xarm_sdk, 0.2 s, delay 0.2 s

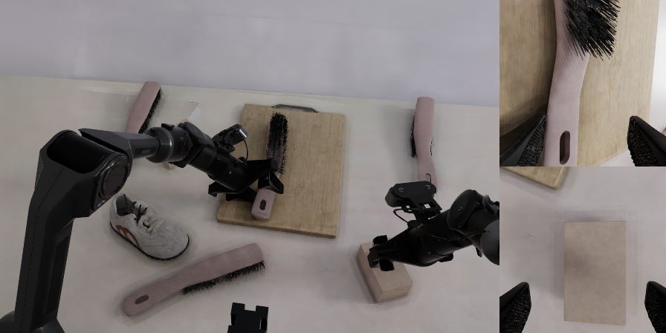R 260 -228 98, 25 29 -93, 37 -91 -18, 83. L 406 12 46, 17 -66 -73, -3 -75 66, 59. Camera -222 -38 885, 63 8 -77, 13 -99 0
right.set_servo_cartesian([259.9, -227.8, 97.5, -168.9, -19.3, 18.7])
right.set_gripper_position(707)
left.set_servo_cartesian([405.6, 11.6, 46.3, 137.9, -8.6, 5.1])
left.set_gripper_position(501)

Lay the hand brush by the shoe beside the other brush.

right.set_servo_cartesian([259.9, -227.8, 97.5, -168.8, -19.4, 18.6])
right.set_gripper_position(711)
left.set_servo_cartesian([391.6, 27.0, 89.0, 139.5, -9.0, 3.4])
left.set_gripper_position(525)
